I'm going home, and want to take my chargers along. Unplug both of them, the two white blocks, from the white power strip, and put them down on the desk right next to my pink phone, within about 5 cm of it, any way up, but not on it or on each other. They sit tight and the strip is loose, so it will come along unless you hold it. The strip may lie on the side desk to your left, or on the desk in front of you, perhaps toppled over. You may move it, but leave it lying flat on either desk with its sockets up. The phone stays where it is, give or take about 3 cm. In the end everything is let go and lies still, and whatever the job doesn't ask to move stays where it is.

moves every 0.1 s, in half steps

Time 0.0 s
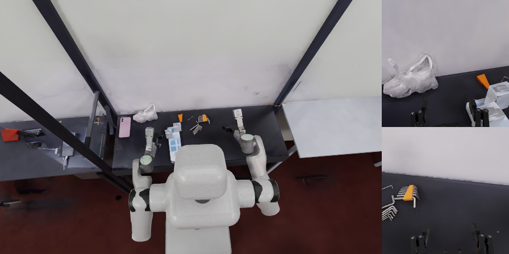C562 R558785404482561577597500523070e594773284 L447788398508529595600500492070e442777256

R490502497500496500500 L502496494498498500500
R482504495502492502500 L505494488
R463508488504484504492 L513488475494494500500
R449516481504478504492 L518488463490490499500
R439520477504474502487e550474501 L532488464490488497500
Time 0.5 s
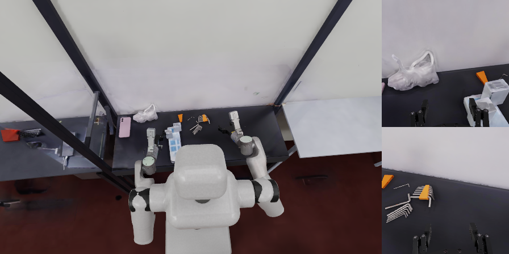C562 R550785402472558577594502533063e598771283 L448786393503533594600501497070e445776253

R435520477504472502491e550474507 L538496468488486497500e519496485
R451518482502478502495 L535496476490492496500e504498492
R451516484502478502491 L541504482490494497500
R439514481506474504492 L545514484488488499500
R449512483506478504494 L549512490490490497500
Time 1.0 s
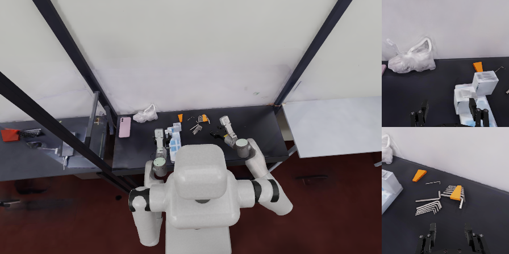C562 R533789397451553569583504555048e607766285 L458788387491544589600500509070e452777252

R451514484504478502491 L542510494492492498500e511506517
R439514483504474502492 L538514496492490498500e503508518
R447512485504478504495 L534512498494494500500
R449510485506478504491 L528506499
R441514483506474504491 L518506499496498500500
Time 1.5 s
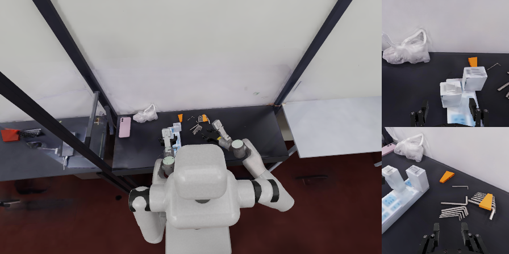C562 R520792393437548561571505570037e609765289 L464790386487549586599500515070e456778254

R449512485504478504494 L512504499e483506515
R449512487504478502491 L508500500e469506514
R437512483506474504492
R445508485506478504495
R447510487506478504491
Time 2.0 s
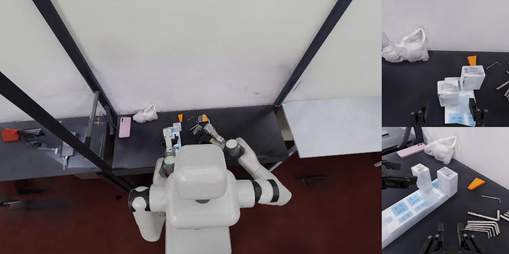C562 R504796387422543546552504585022e606766297 L466791385486550586599500516070e453778257

R437512483506474506491 Le471502511
R445510485504478504494 Le465504514
R447508487504478504492
R445508487506476504493
R448508489506480504500
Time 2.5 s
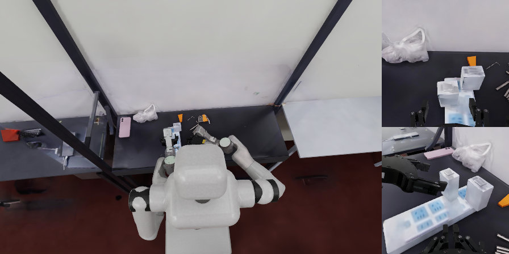C562 R491799383413539531534502594008e602767304 L466790386486549586599500516070e450779258

R468504494504488504500
R474504495502490502493 Le471502513
R474504495502490502493 Le471502513
R472502495502490502500
R478504495502492502500
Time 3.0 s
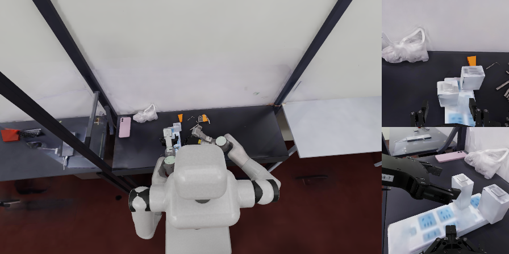C562 R483800381409535522524501597000e597768309 L466790386486550586599500516070e446779259

R482502495502492502500
R486502495502494500500
R486500497502494500500 Le480500509
R484500497502494502500 Le479500511
R486502497502494502500
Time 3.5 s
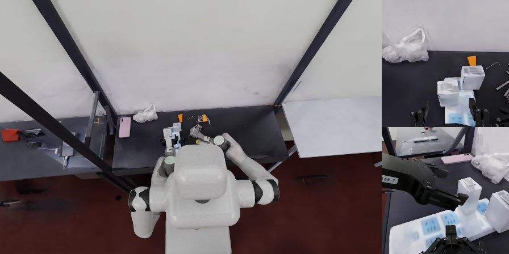C562 R480800380408534518519500598000e595768311 L466790385486550586599500516070e444779260

R490502497
R496500500
hold
hold
hold
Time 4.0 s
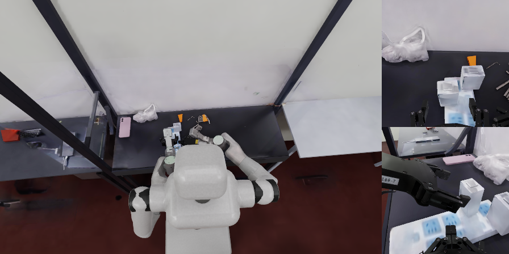C562 R479801380407534517518500598000e594769312 L466791385486550586599500516070e444779260

hold
hold
R494508502 L500504504
R488516503 L500506506
R482524505 L497512514
R480530509 L495518522
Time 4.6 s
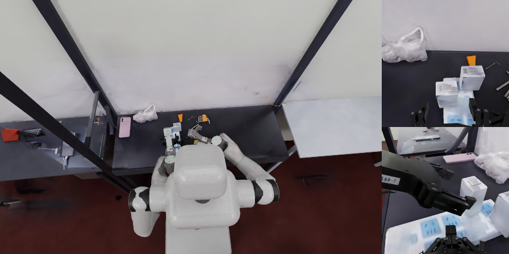C562 R477803380407534516517500599000e592769312 L466792387486550586599500516070e444779261

R488526507 L493520528500498500500
R496518504 L493520528
R500514502 L495516524
R500514500 L495510516e491502518
R502514498 L495506512e489502515
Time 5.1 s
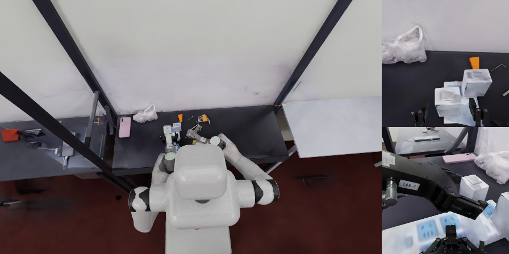C562 R474806381407532517517499599000e589770313 L465797392486550585599500517070e443780266

R504516498 L495506512
R504518498 L497510512
R504520498 L499510512
R506520498 L498506508
R506518496 L498504508
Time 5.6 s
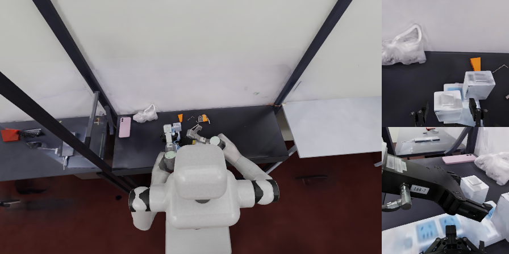C562 R474806382407531517517499599000e589770314 L465799395486550585599500516070e442781268

R506518496 L497506510
R506520496 L496504506500498500460
R506520496 L498500502500498500460
R506518496 L498498502500498498460
R506518496 L500498502500500498460e494500504
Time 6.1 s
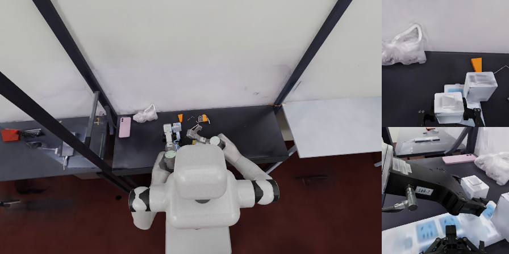C562 R474806382407531517517499599000e589770314 L464799396485550585599500517041e442781269

R506520496 L500498500500500500460e492500504
R506520496 L500498500500500500460
R506518496
R506518496
R506520496
R506520496
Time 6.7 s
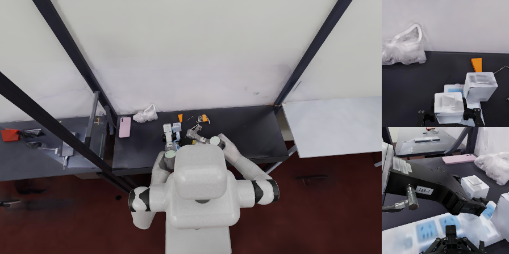C562 R474806382407531517517499599000e589770314 L464799396485550585599500517041e442781270

R506518496
R506518496
R506520496
R506518496
R506524496 L500496500
R506530498 L500492502502500502490
R506532496 L500482502
R508532496496500494500 L500470502
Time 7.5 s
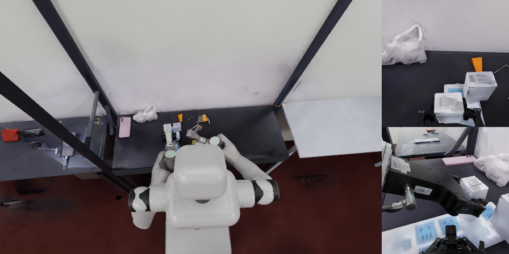C562 R473806382406530516517498599000e588770314 L464799395485551585599501517041e442781270

R510532495496502494500 L500458502
R512532497496502494500 L502452506
R512532495496502494500 L502458506
R512532495496502494500 L498478502
R512532495494502492500 L498484502
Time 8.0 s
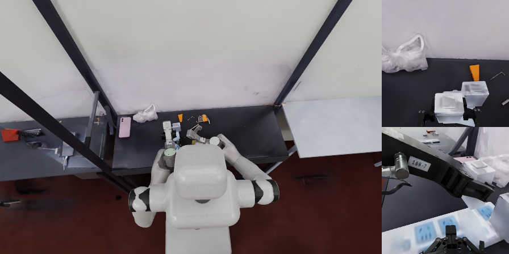C562 R473806382406530517517498599000e588770314 L464791396485550586599500517041e443781272

R512532495494502492500 L500484502
R512532495494500492500 L500486500
R512532495496500494500 L498484500e491500512
R512532495496502494500 L498486502e489500513
R512532495494502492500 L498490502
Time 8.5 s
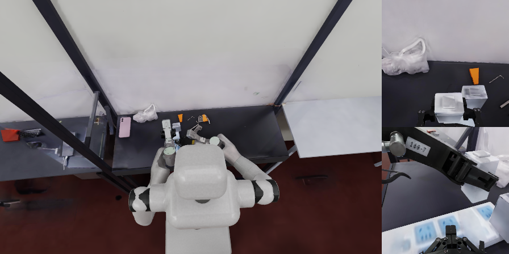C562 R473806382406529517517498599000e588770314 L464787396485550586598500518041e443781273

R512532495494502492500
R512532495494502492500
R512532495494502494500
R512532495496502494500
R512532495496502494500
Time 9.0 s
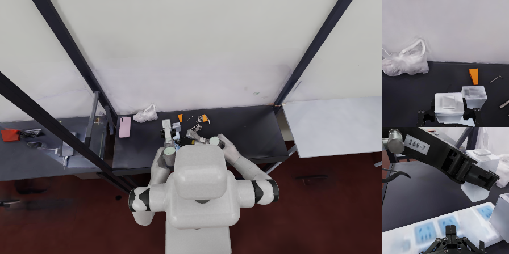C562 R473806382406530517517498599000e588770314 L464787396485549586598500517041e442781273

R512532495494502492500
R512532495494500492500
R512532495494500492500
R512532495496502494500
R512532495496502494500
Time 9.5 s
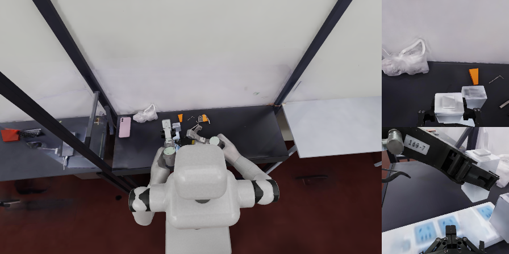C562 R473806382406530517517498599000e588770314 L464787396485549586598500517041e442781273

R512532495494502492500
R512532495494502492500
R512532495496500492500
R512532495496500494500
R512532495496502494500
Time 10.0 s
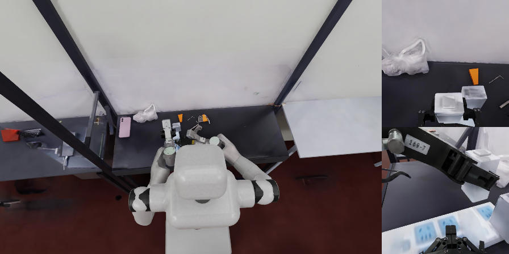C562 R473806382406529517517498599000e588770314 L464787396485549586598500517041e442781273

R512532495494502492500
R512532495494502492500
R512532495494502492500
R512532495494502492500
R514532495496500494500 L490502503
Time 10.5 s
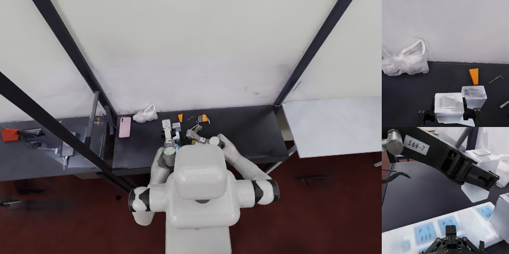C562 R473806382406530517517498599000e588770314 L464787396485549586598500517041e442781273

R514532495496500494500 L480504505
R512532495494502492500 L453508512
R512532495494502492500 L435512517
R512532495494502492500 L449508511
R514532495494502492500 L451510512
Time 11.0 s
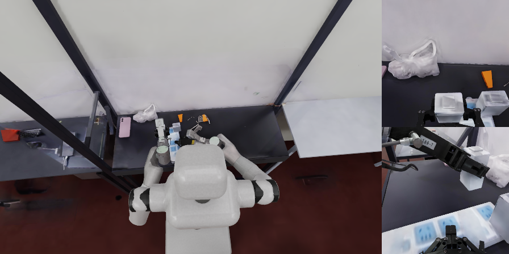C562 R473806382406530517517498599000e588770314 L455789399485549586598501517041e436780273

R514532495496502494500 L443514515
R512532495496500494500 L423514518
R512532495494500492500 L423514518
R514532495494502492500 L423514518
R514532495494502492500 L423514516
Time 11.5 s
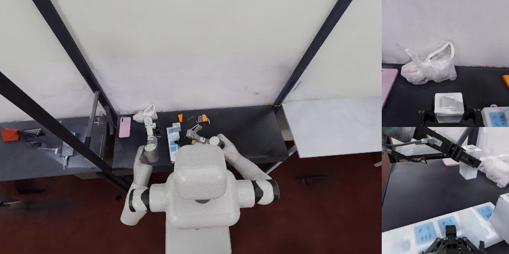C562 R473806382406530517517498599000e588770314 L438792403486549586599500517041e426777273

R512532495496502494500 L425512516
R512532495496502494500 L425514518
R514532495494502492500 L425512518
R514532495494502492500 L423512520
R512532495494500492500 L423512520
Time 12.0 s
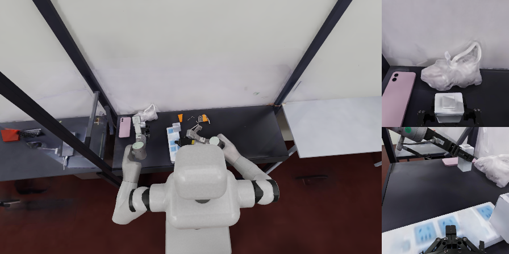C562 R473806382406530517517498599000e588770314 L420797408486550586599500517041e418773274

R514532495496500494500 L429512518
R514532495496502494500 L439516515
R512532495494502492500 L451518514
R512532495494502492500 L461518510
R514532495494502492500 L474512509
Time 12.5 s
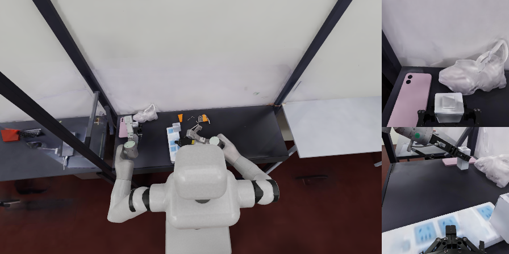C562 R473806382406530517517498599000e588770314 L408802411485550585599500517041e414770275

R514532495496502494500 L482512505
R514532495496502494500 L488514503
R514532495494500492500 L492514504
R514532495494500492500 L496514504
R514532495494502492500 L496510504
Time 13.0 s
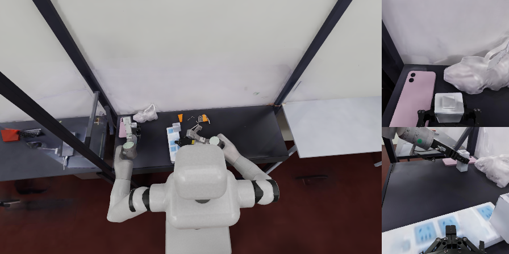C562 R473806382406530517517498599000e588770314 L406806411485550585598500517041e413770276

R512532495496502494500 L498510502
R512532495496502494500 L500512502
R514532495494502494500 L500508502
R514532495494502492500 L502506500
R512532495494502492500 L502506500
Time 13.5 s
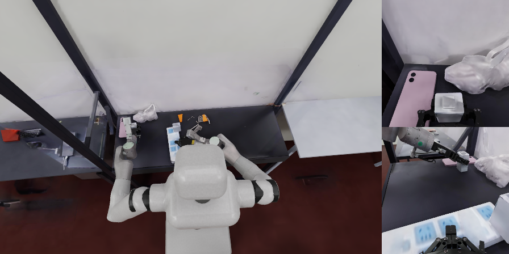C562 R473806382406530517517498599000e588770314 L405807412485549586598501517041e413770276

R512532495494502492500 L502506500
R514532495496502494500 L502506498
R514532495496500494500 L502506498
R514532495494500492500 L502506498
R512532495494502492500 L502506498
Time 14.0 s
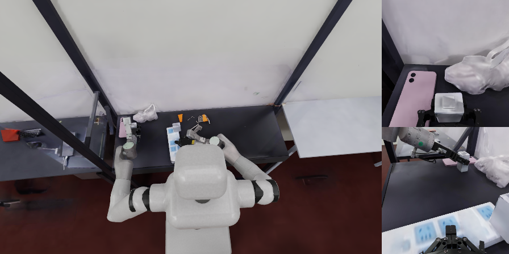C562 R473806382406530517517498599000e588770314 L405807412485549586598500517041e413770276

R512532495494502492500 L502504498
R514532495496502494500 L502504498
R514532495496502494500 L502504498
R512532495494502492500 L502504498498502498520
R512532495494502492500 L502504498498502498520
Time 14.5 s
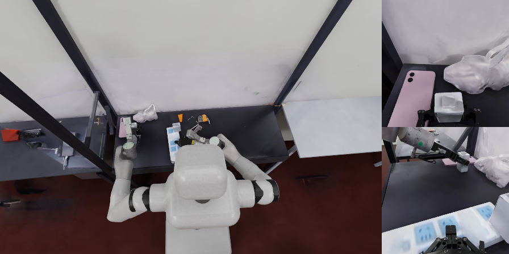C562 R473806382406530517517498599000e588770314 L406808412486550586599500517048e413770276

R514532495494502492500 L498504498500500500517
R514532495496500494500 L498494502502500500505
R512532495496500494500 L498496502
R512532495494502492500 L500496502
R512532495494502492500 L498496502
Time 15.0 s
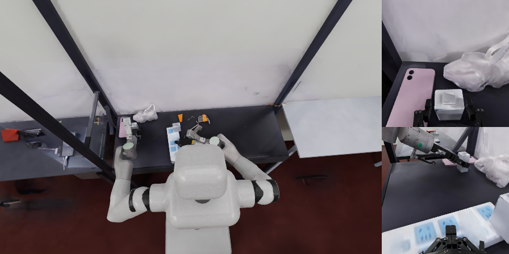C562 R473806382406530517517498599000e588770314 L406808411486550585599500517059e413770276

R512532495494502492500 L500490496
R514532495496502494500 L501486490
R514532495496502494500 L507478476
R512532495494500492500 L514474465
R514532495494500492500 L534472462
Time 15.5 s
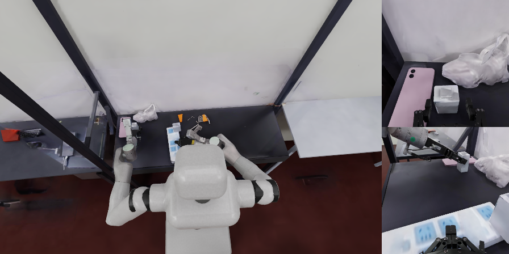C562 R473806382406530517517498599000e588770314 L407804407486550586599499517059e413770272

R514532495494502492500 L550472462500502502500
R512532495496502494500 L541482476
R512532495496502494500 L547490484
R514532495494502494500 L561494485502502498500
R514532495494502492500 L575494486502504496500
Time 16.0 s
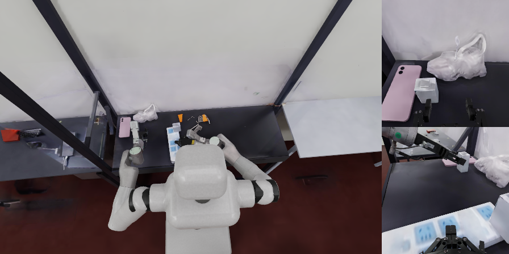C562 R473806382406530517517498599000e588770314 L420799401486549586599500516059e417771267

R512532495494502492500 L571496486500504498506
R512532495494502492500 L577492486500504500506
R514532495496500494500 L577492486500504500500
R514532495496500494500 L579494488
R514532495494502492500 L577494488502504498500
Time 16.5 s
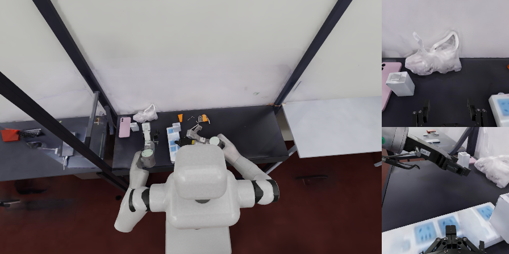C562 R473806382406529517517498599000e588770314 L438797398488548587599501513065e423774266

R512532495494502492500 L579490488502506498500
R512532495494502492500 L577490490
R514532495496502494500 L579492492502504498500e544518504
R514532495496502494500 L578490494
R512532495494502492500 L576492498500504496505
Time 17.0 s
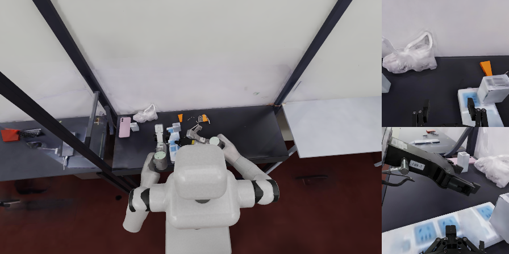C562 R473806382406529517517498599000e588770314 L456795395491548587599501510065e432778266

R512532495494500492500 L576488504502504498505
R514532495496500492500 L568488505
R514532495496502494500 L548496502
R514532495496502494500 L538496506500502498500
R512532495494502492500 L534496508
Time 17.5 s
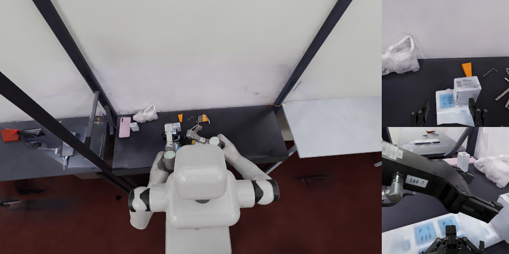C562 R473806382406529517517498599000e588770314 L469794396492547588600500509069e439780270

R512532495494500492500 L534494508
R514532495494500492500 L528496505500502500500
R514532495496502494500 L524496505
R514532495496502494500 L518498505
R512532495494502492500 L518498505
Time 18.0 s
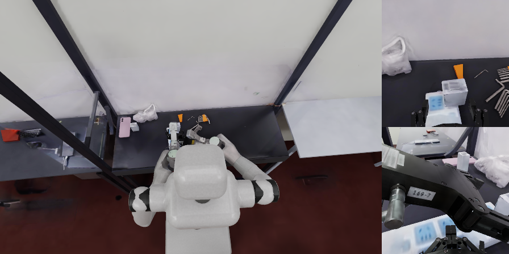C562 R473806382406529517517498599000e588770314 L474793397493547588600500508069e442781272

R512532495494502492500 L516498503500502500500
R514532495494502492500 L518498503
R514532495496500494500 L514498503
R514532495496500494500 L510498503
R514532495494502492500 L504498502
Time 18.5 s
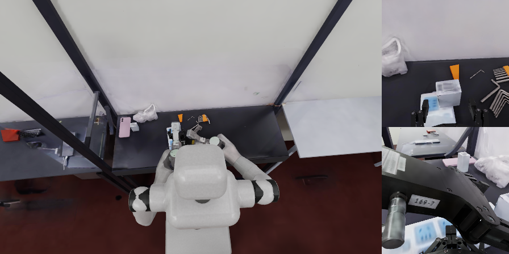C562 R473806382406529517517498599000e588770314 L477793398494547588600500507069e444782273

R512532495494502492500
R512532495494502492500
R514532495494502494500
R514532495496502494500
R512532495496502492500
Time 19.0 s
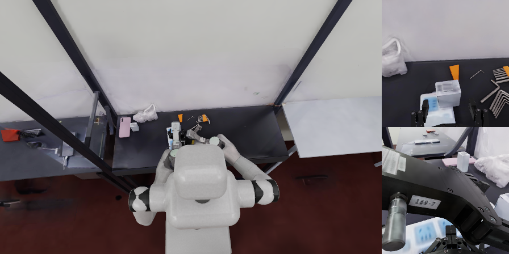C562 R473806382406530517517498599000e588770314 L477792398494547588600500507069e444782274

R512532495494500492500
R514532495494500492500
R514532495494502494500
R512532495494502494500
R512532495494502494500
R514532495496502492500 L500504506
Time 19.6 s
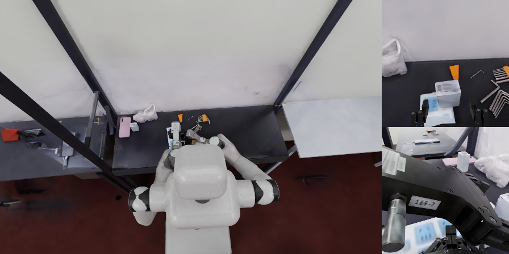C562 R473806382406530517517498599000e588770314 L477793398494547588600500507069e444782274

R514532495496502492500 L499508510
R512532495494502494500 L499516524
R512532495494502494500 L498522534502498498500
R514532495494502494500 L494524540
R514532495494500492500 L494524538
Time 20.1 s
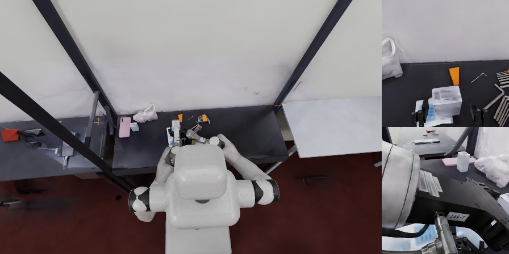C562 R473806382406530517517498599000e588770314 L477798405493546588600500508069e444782278

R512532495496500492500 L494516530
R512532495496502494500 L497510520e491498524
R514532495494502494500 L497504510500498500460e489498515
R514532495494502492500 L496500504500498502460
R512532495494502492500 L500500500500500500460
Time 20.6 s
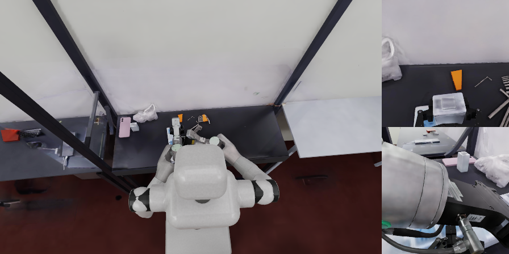C562 R473806382406530517517498599000e588770314 L476799408492546588600500509048e444782282

R512532495494502494500 L500500500500502500460
R514532495496502494500 L500500500500502500460
R514532495496500494500 L500502500500500500460
R512532495494500492500 L500498500
R512532495494502492500 L500494500
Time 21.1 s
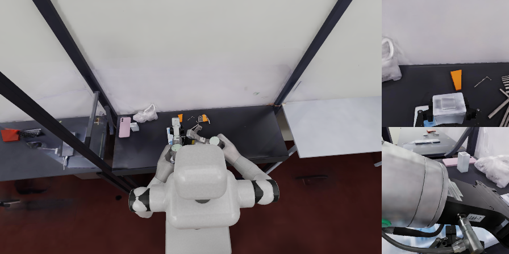C562 R473806382406529517517498599000e588770314 L477799408492546588600500509048e443782282

R512532495494502492500 L500482500
R514532495494502494500 L500470500
R514532495496502494500 L500450502
R514532497496502492500 L500430506
R514536497494502492500 L499426510508498496490
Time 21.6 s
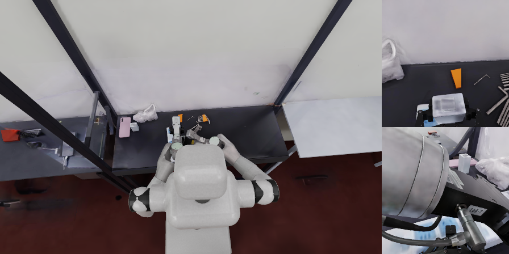C562 R473806381406529516516498599000e588770314 L477793407492548587600501508048e445782283

R516538499495502490500 L499430512510498497490e495498522
R514532497494502492500 L496476504e489498513
R514532497494502492500 L498490502
R514532497496502494500
R514532497496502494500
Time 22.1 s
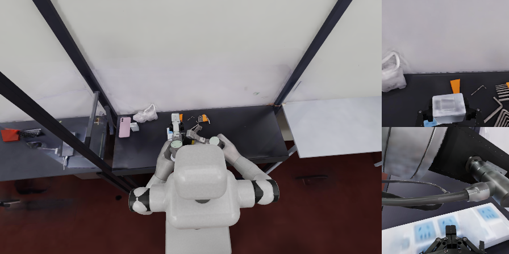C562 R473806382406530516516498599000e588770314 L477787408492546588600500509048e444782286

R514532497494502492500
R514532497494502492500
R514532497494502492500
R514532497494502492500
R514532497494502494500
R514532497496502494500
